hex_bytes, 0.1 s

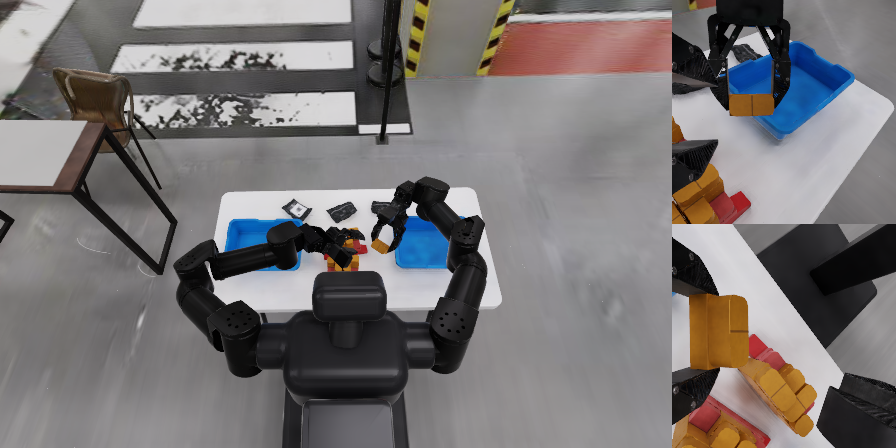R 149 1250 657, -30 87 -39, -77 2 63, 62. L 53 1168 620, 64 72 28, -49 66 -58, 47. Camera 1437, -2 86 52, 100 2 0

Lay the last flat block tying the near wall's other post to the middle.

83982180080C828824CC38008008008008008008EC
